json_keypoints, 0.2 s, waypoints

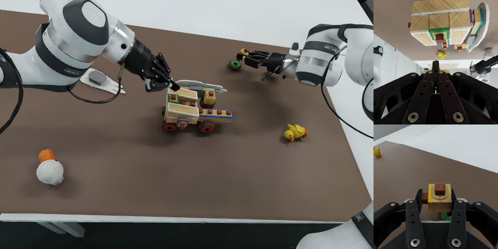R 743 -326 84, 52 79 -32, 75 -60 -26, 43. L 451 -49 196, -10 -80 -60, 99 -12 -1, 0. Camera 8 11 714, 52 -15 -84, -2 -99 16
{"right": {"points": [680.7, -421.2, 122.9, 719.1, -307.1, 92.8, 766.9, -345.2, 76.1]}, "left": {"points": [462.4, 46.4, 268.3, 460.8, -50.2, 196.4, 440.9, -47.9, 196.6]}}

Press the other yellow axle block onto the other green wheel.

{"right": {"points": [692.0, -421.3, 105.7, 748.1, -320.0, 72.0, 766.2, -334.3, 67.4]}, "left": {"points": [462.5, 46.4, 268.4, 460.9, -50.2, 196.5, 441.0, -47.9, 196.7]}}
